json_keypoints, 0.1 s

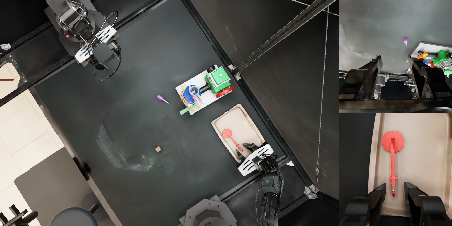R 278 -280 17, -3 34 -94, 100 9 0, 28. L 40 246 199, 9 -57 -81, 99 17 -1, 44. Camera 92 -31 1059, 2 3 -100, 84 -55 0
{"right": {"points": [281.7, -321.7, 129.9, 253.6, -282.7, 17.3, 301.8, -278.3, 17.2]}, "left": {"points": [28.3, 314.6, 297.1, 71.3, 251.3, 199.2, 7.9, 240.3, 199.7]}}

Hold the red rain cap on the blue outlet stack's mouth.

{"right": {"points": [279.1, -319.2, 126.8, 250.7, -280.8, 14.2, 298.3, -275.5, 14.2]}, "left": {"points": [28.2, 314.5, 297.3, 71.6, 251.3, 199.5, 7.4, 240.1, 199.9]}}
